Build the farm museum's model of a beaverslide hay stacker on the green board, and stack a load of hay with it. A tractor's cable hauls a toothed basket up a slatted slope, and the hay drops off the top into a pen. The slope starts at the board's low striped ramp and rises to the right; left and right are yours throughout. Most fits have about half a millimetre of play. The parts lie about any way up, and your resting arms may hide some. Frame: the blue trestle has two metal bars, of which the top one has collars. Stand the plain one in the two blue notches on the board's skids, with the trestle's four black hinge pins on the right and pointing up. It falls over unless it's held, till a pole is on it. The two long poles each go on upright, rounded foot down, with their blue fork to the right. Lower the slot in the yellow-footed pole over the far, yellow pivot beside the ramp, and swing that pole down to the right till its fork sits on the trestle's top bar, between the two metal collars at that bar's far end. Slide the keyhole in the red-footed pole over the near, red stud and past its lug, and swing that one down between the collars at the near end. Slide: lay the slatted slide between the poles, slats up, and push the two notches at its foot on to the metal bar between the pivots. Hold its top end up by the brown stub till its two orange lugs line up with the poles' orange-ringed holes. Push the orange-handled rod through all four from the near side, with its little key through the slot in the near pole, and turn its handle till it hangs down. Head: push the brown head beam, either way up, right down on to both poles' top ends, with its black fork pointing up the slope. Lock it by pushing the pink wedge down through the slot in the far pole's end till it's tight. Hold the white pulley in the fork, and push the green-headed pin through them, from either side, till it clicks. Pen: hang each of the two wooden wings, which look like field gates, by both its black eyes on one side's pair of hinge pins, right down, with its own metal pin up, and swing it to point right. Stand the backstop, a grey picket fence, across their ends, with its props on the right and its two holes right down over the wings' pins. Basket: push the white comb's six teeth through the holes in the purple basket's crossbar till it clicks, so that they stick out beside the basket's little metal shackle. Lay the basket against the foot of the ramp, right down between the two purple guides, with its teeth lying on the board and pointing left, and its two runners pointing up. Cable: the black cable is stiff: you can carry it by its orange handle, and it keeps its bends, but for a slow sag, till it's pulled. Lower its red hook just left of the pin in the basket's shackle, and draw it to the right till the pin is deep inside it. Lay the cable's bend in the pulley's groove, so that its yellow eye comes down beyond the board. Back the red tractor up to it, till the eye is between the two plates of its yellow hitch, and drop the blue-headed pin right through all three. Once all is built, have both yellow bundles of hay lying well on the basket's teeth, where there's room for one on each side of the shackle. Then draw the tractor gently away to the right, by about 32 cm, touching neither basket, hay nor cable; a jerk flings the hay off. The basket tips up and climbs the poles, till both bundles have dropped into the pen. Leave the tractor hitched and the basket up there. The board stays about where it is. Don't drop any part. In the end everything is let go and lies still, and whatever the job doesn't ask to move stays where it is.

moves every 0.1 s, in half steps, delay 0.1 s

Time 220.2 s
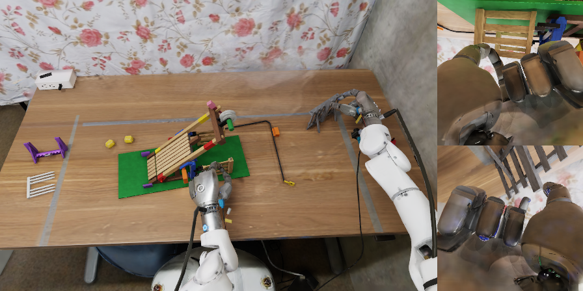C556 R605690428455566560421501439028e605645278 L506704366533568566426475562000e445672240

R487520515498502500500
R491516513498502500500
R493510510
R493510508
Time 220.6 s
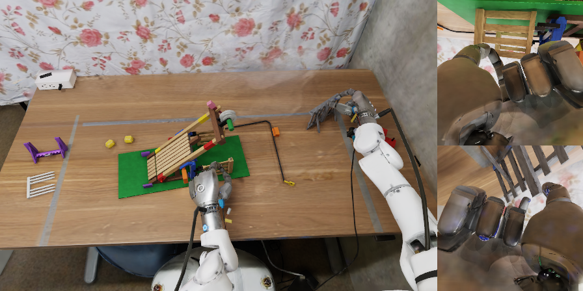C556 R603693431455566560420500440027e603646281 L506704366533568566426475562000e445672240

R493512508500502500500
R494510506
R494510506500500500494
R496512506500500500494
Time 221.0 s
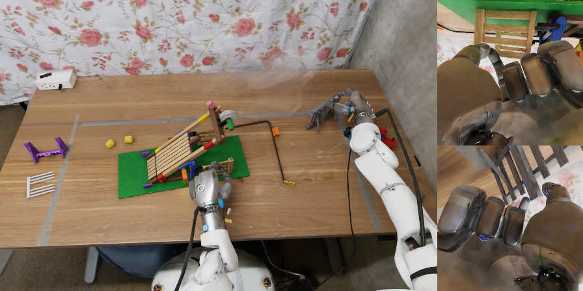C556 R602694432456566561419500441023e601646282 L506704366533568566426475562000e445672240

R496510504500500500478
R496506500500500498481
R498502500498500498492
R498502500498500500492
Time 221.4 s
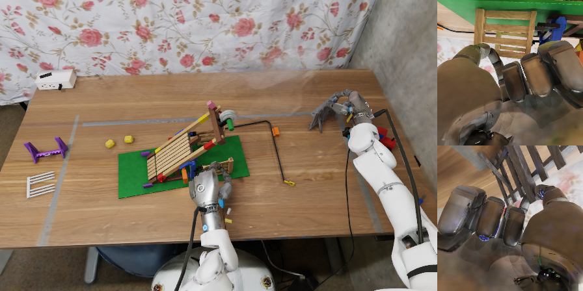C556 R602695433456566561419501441010e601647283 L506704366533568566426475562000e445672240

R498504500500498500492
R498502498
hold
hold
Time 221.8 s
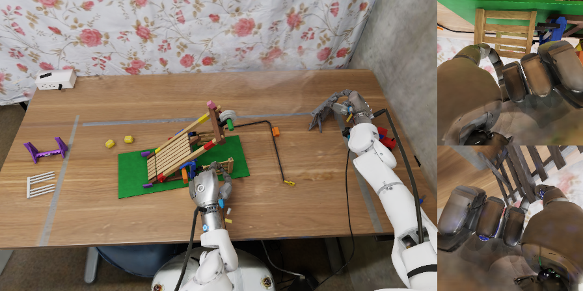C556 R601695433456566561419500441010e601647283 L506704366533568566426475562000e445672240

hold
hold
L502494500501506508514
L504488500503512516506
L506478500504518526505
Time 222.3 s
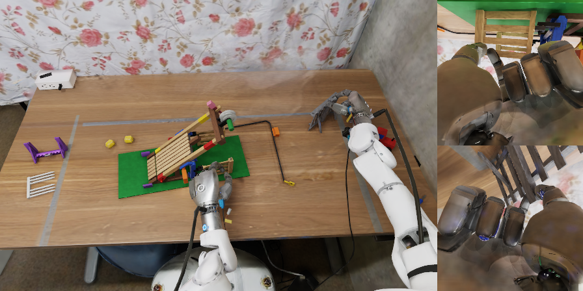C556 R601695433456566561420501441010e601647283 L506704366531570565430471565006e442672241

L510474501506522530500
L512474501506522530500
L512478499506522530500
L512478497506524530500
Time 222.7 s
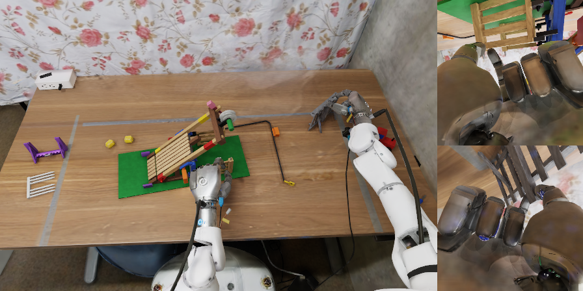C556 R601695433456566561420501441010e601647283 L507700366524574563449455573005e431671248

L512480499506524532500
R498482500 L512482499506522532506
R498464500 L514484499506522530506
R467450488500490500492 L512488497506524530505
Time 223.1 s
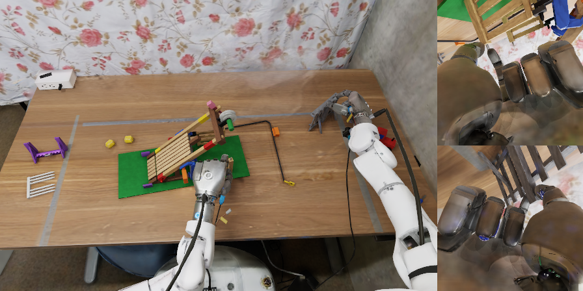C556 R601694432456567560420500441010e602646281 L508698366517577562472443577009e421668257

R437444476502478500492 L510486497506524532500
R405456458502468502492 L510488497506522532506
R389466449502462502492 L512488499506522530506e462474532
R379474442502458500492 L510492499504524530506
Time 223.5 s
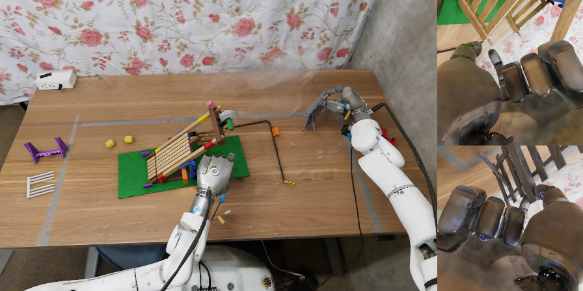C556 R585686424444567550433499426010e607644276 L510696365509577563499437577015e412663265

R381478442502458500492 L506494498504522530500
R381484444502460502492 L508492501506522532500
R379488444502460502492 L510494499506524532500
R377496442500458500492 L510494499508526537500
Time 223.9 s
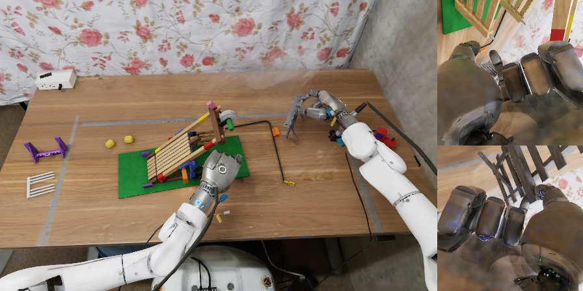C556 R561683413432566532457500410010e610642273 L511696365501576565525437574018e405656272

R379498444500458500492 L510496499507530543500
R381500448502460502492 L512498499507534547500
R381502450502460502492 L510498503509534551500
R391508453502464502492 L510500503509532547500e489458545
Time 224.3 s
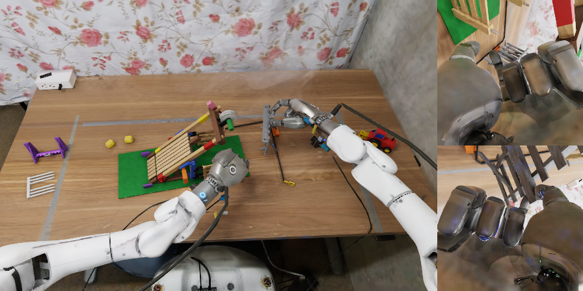C556 R538685401426567511485499401010e609643275 L513697365491572569560449561018e401648280

R402508460502468502492 L510502501509530543500e497464542
R420508471502474502492 L504506502508524535500
R433508478502478502492 L506502504506520528500
R455504487502486502492 L506506500503514520500
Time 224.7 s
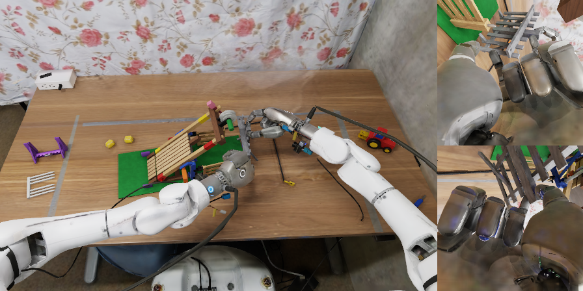C556 R522688393425566496505499400010e605645279 L514698365487566574581464546018e400641288

R468500492500490502492 L504504500503508512500
R482496499 L502504500502504506500
R490492503
R496490504
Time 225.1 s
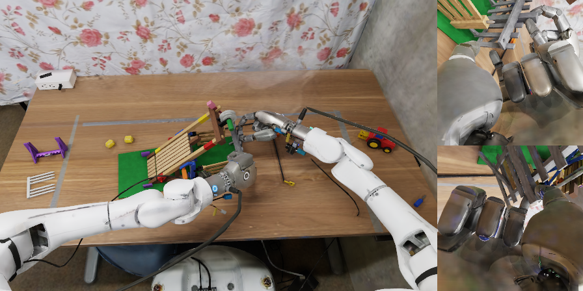C556 R518689392425566493509499400010e603646281 L515699365486564576585468543018e401639291

R496492504
R496492504
R496492504
R498492504
R498496502
hold
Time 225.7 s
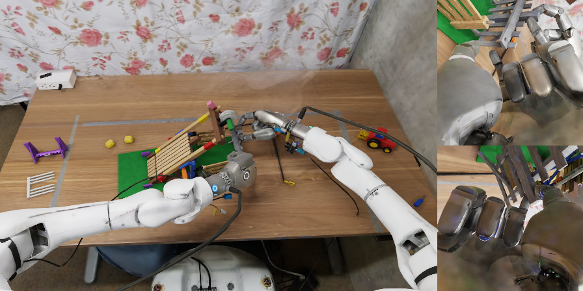C556 R518689392425566493509499400010e603646280 L515699365486564575585469543018e401639291

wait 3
R494498502504510500492
R488498501510518501492
R489502491506512500492
R491504491506512500492
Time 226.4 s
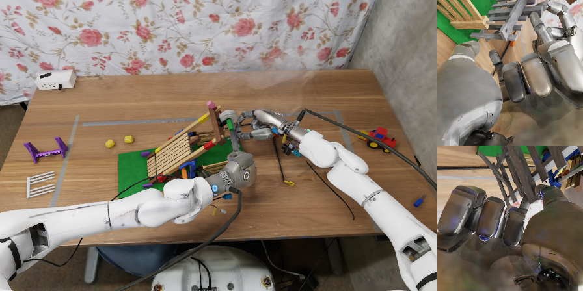C556 R515688392424565502501503400010e603647277 L515699365486564575585469543018e401639291

R492500499510520499492
R490500493506514498492
R491502489
hold
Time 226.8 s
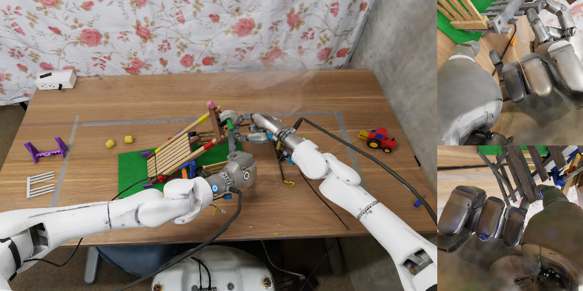C556 R514688392425565511492507401010e604649273 L515699365486564575585469543018e401639291

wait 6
R500504500
R500508500
R500512500
R500514498
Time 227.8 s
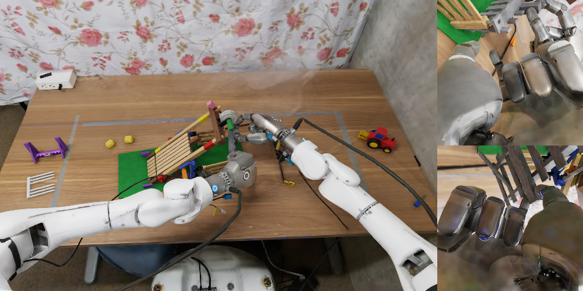C556 R514689393425565512492508401010e604650273 L515699365486564575585469543018e401639291

R500512496500498502492
R498510494500496502492
R499508490498494500492
R499504488498492500492
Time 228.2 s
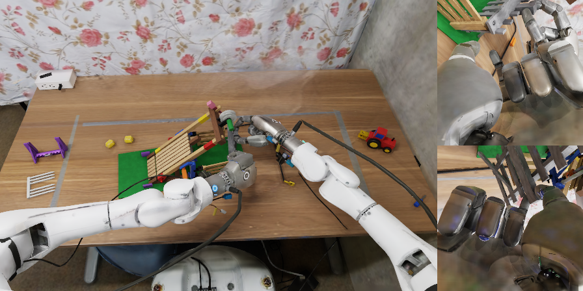C556 R514691391424565510494508400010e603650273 L515699365486564575585469543018e401639291

R501500488500492500492
R501504488500492498492
R496504494500484498492
R490502499500478500492
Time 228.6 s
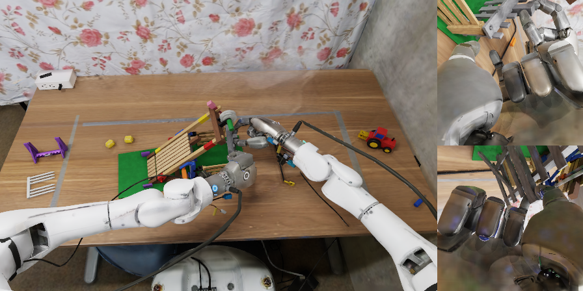C556 R513691389424565504502508400010e603649275 L515699365486564575585469543018e401639291

R494500506500484500492
R498500506500494500492
hold
hold
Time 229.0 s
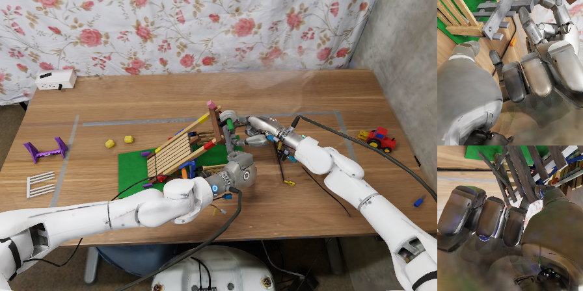C556 R512691389424565499509508401010e602648279 L515699365486564575585469543018e401639291

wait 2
R500502502496498500492
R500506502492498497492
R500506506492500497492
R500508504490500497492
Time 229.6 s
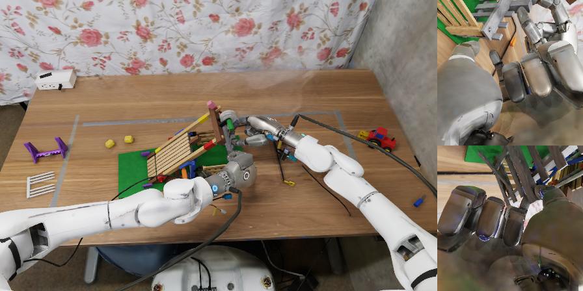C556 R512691390425565496510505401010e601648280 L515699365486564575585469543018e401639291

R500508506492500497492
R499506510
R499508508
R500512504
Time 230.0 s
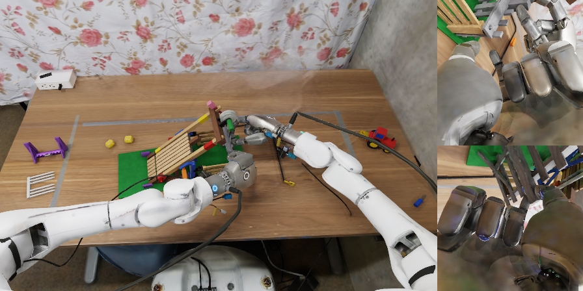C556 R512692391425566494510501400010e600648281 L515699365486564575585469543018e401639291

R500510500
R502504500
R502504500
R502504500
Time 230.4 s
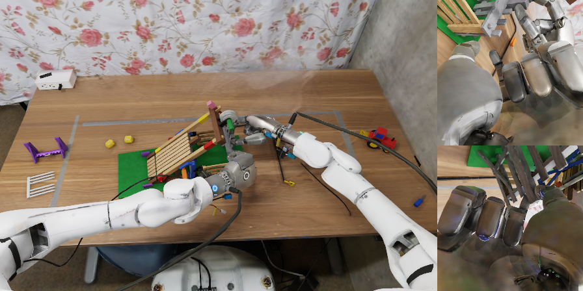C556 R512693391425566494510501400010e600648282 L515699365486564575585469543018e400639290

R502504500
R502504500
R502504500
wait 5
R500502500498500500514 L480488499499498492500
R500502500498500500511 L462476498497494484500
R500502500498500500507 L422464499498486470500
R496496498 L398456493497482458500
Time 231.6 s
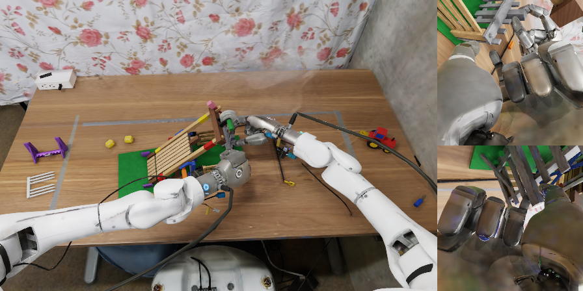C556 R512694391426566493509500400017e600648282 L508694365491566574579459546018e393637283

R504486498 L372462492495476452500
R514480501 L370464492495474448500
R528472504 L366472489495472446500
R536466506 L364478489497470448500e460474411
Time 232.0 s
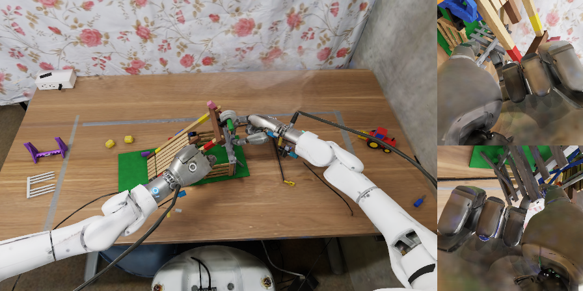C556 R514692391425566492510500400017e601647282 L481687364504570571549437560018e379631266

R532468504 L366484489497468450500e473478424
R524476504 L368488492497466452500
R512488501 L370492494499464454500
R504494500 L370496492497464454500
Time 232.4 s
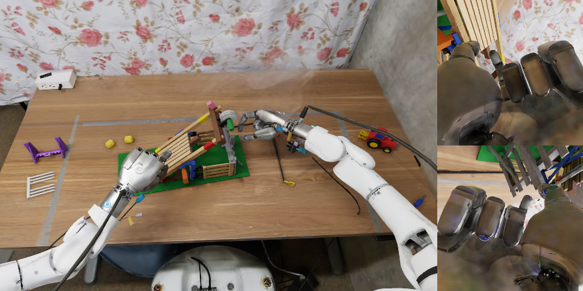C556 R519687392425566493510500400017e604645281 L455684362513569572507427568018e374626253

R502496500 L370504490497462456500
R502496500 L372504492499460460500
R502496500 L374510490497458460500
L374510492497458460500e508522434
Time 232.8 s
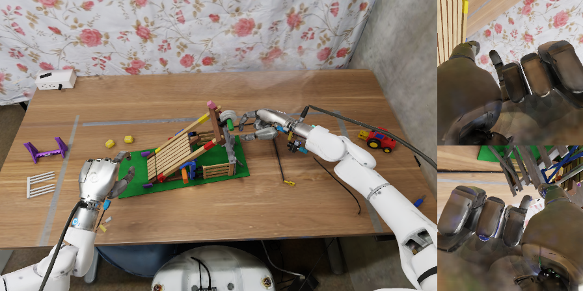C556 R519687392425566493510500400017e604645281 L429685360514567573464434566018e373625246

L374512494496456462500
L360512495495448460500e526550407
L340518494493442459500e527548416
L340522492492442461500
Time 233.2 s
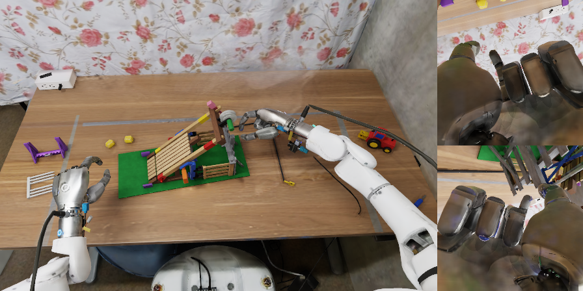C556 R519687392425566493510500400017e604645281 L407690359509567573430452553018e376632234

L356522495492446467500
L370524498492448471500
L374530498490448473500e554572471
L374534500488446473500e565582484
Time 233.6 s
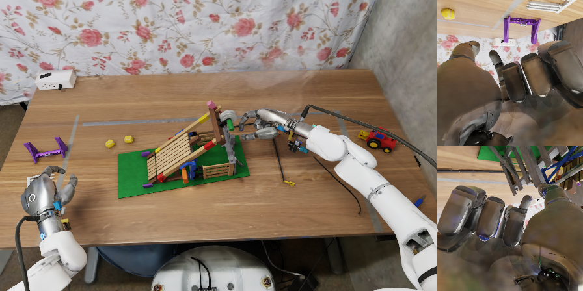C556 R519687392425566493510500400017e604645281 L381697358498572569407474524018e383642228

L368536498486444473500
L372534502486446475500
L384536503487452479500e554558562
L396538501487456481500e556552572
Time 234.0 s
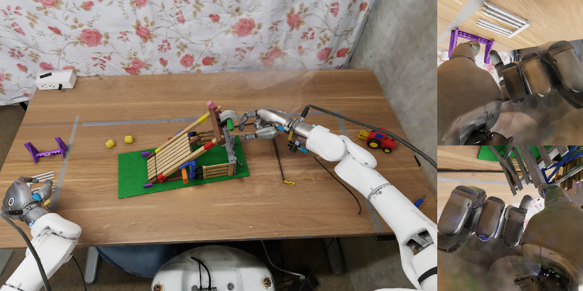C556 R519687392425566493510500400017e604645281 L357706357488581558401492490018e394654233

L416540499489464485500
L430532501491470489500
L452526499493480492500
L468518500494486494500
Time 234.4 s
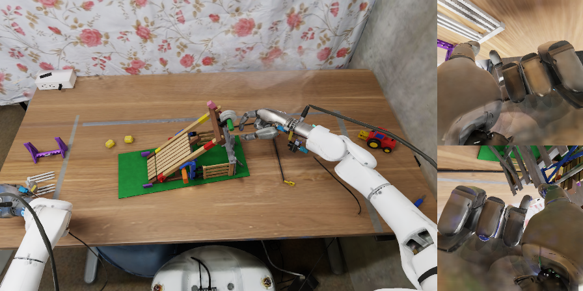C556 R519687392425566493510500400017e604645281 L343714357484586549405499470018e401660244

L482510499496494498500e515508517
L494506500e514508507
L500504498
hold
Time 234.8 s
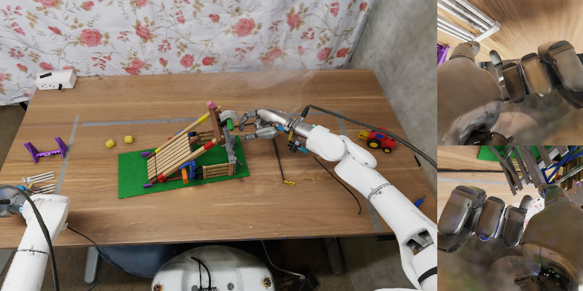C556 R519687392425566493510500400017e604645281 L341715357484587547405500468018e402661247

hold
hold
hold
hold
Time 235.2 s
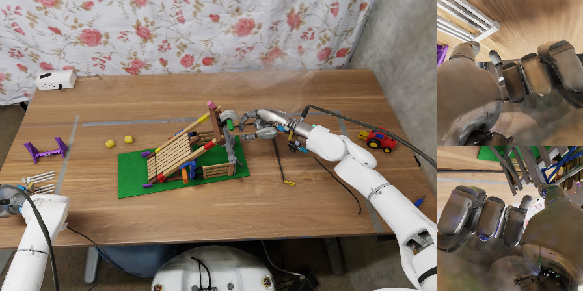C556 R519687392425566493510500400017e604645281 L341715357484587547405500468018e402661248

hold
hold
L500510506500498502500
L499520510
L503524514
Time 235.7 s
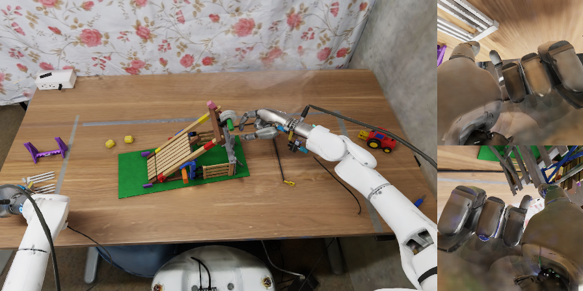C556 R519687392425566493510500400017e604645281 L341717358483587547406499467018e403662249

L501518510500500502500
L501510508e517510509
L501512508e520510507
L501516508
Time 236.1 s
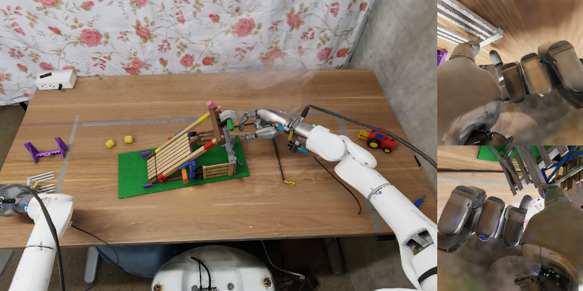C556 R519687392425566493510500400017e604645281 L341720359482587546406498467018e405663251

L498508504
L500506506500500502493
L501510508500500502493
L502508506500500500484
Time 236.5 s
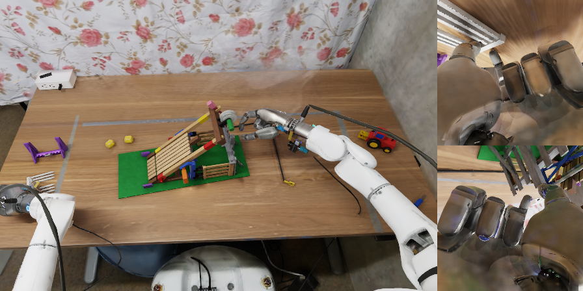C556 R519687392425566493510500400017e604645281 L340721361481586546406497466013e407663252

L502506500500500500488
L504504498
L504504498
L504504500
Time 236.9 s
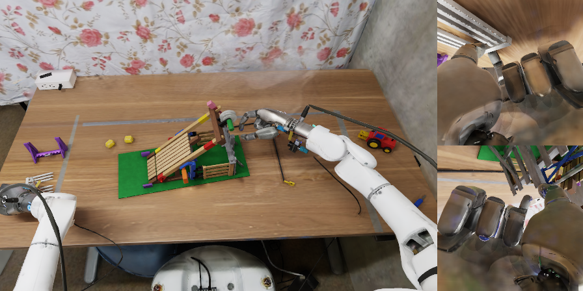C556 R519687392425566493510500400017e605644280 L340721361480586547406497466005e407663253

L502504500
L502504498
L502504498
L502504498
L502504500
L502504500
L502504500
L502502500
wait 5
R497490484498502502500 L502482498
R496480466498502504500 L502462498
R492460431495504508500 L522446499503512508497
R488448407491504509500 L540434503507524520497
R481442385487504511505 L574448499506538528497
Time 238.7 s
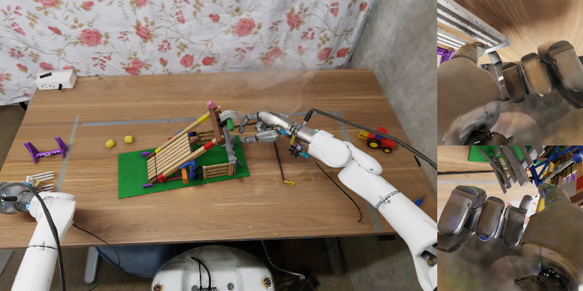C556 R518679381421561493507496400017e611640271 L345715360481586548404494473005e404662246

R476440378485506513505 L596456498506548534497
R468446376481508517507 L607460495506552536497
R462450375479510521505 L609462493504550534497e479478420
R454474399474512524505 L609462493504550534497e480476433
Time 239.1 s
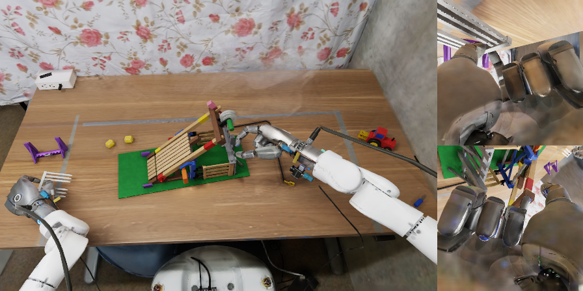C556 R513667359413549491501484401024e620633257 L365707359479579557405470506005e399658231

R447494422472512526500e490534441 L611466493506550532497
R452516469477512523500e472564466 L609464493506550534497
R458524501481510521500 L609462495506550534497
R473524518487506513500 L611460495506552534497
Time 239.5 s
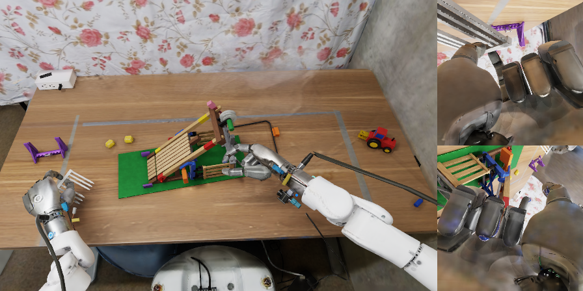C556 R503669350406534491498468405026e619636250 L386701358482573566422449535005e393651223

R483520519491504509500 L611460495506552532497e467460486
R491510513496504504500 L611462495506550532497e471464490
R496504506 L605464493504548532497
L606458497506550534497
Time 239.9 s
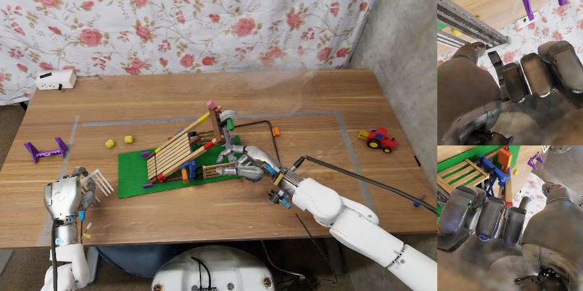C556 R501672352405530492497464407026e616642251 L406695356490568573452433556005e385642222

L611458495506552532497
L611460495506552532497
L610456497506552532497e472458526
L610456497506550532497e478462527
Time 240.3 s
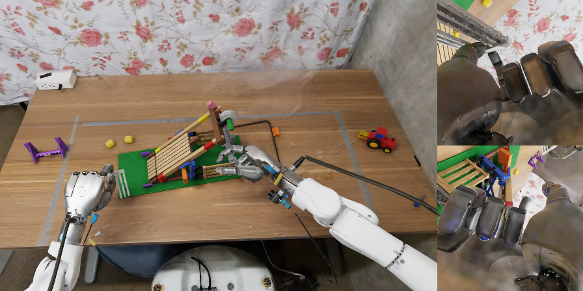C556 R501671352405530492496464407026e616642251 L428689355501565576492425565005e377632228

L606454499508550533497
L608450501508552533497
L608452499508552533497
L610452497508552533497e494486534
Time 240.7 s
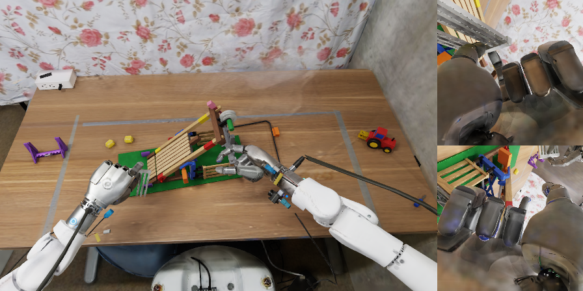C556 R501671352405530492496464407026e616642251 L448683354512565575531426559005e374626235

L610452497508550533497e500506530
L606446501508550531497
L606442503510550531497
L600448500510548531497
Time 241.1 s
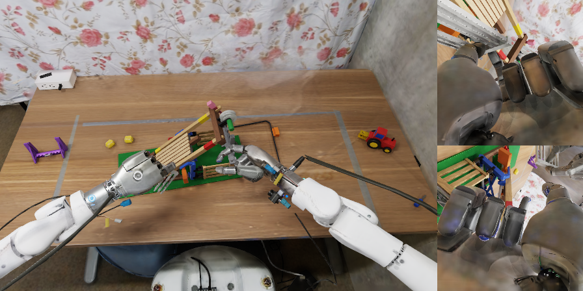C556 R501671352405530492496464407026e616642251 L469677353522567570565436541005e374627245

L594454498508544529497e525540580
L576460501507536522497e527536576
L562464502507530516497
L538476504505520514497
